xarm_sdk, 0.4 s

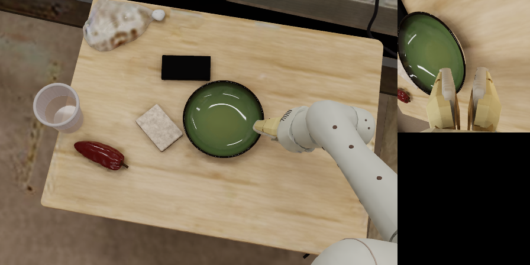R 583 -141 73, 12 44 -89, -23 -86 -45, 44. Camera 237 -45 1233, 26 5 -96, 19 -98 0
arm.set_servo_cartesian([582.5, -141.3, 73.3, -153.2, -0.1, -15.1])
arm.set_gripper_position(249)

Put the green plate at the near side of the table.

arm.set_servo_cartesian([586.2, -126.3, 41.3, -153.3, 0.1, -15.1])
arm.set_gripper_position(251)
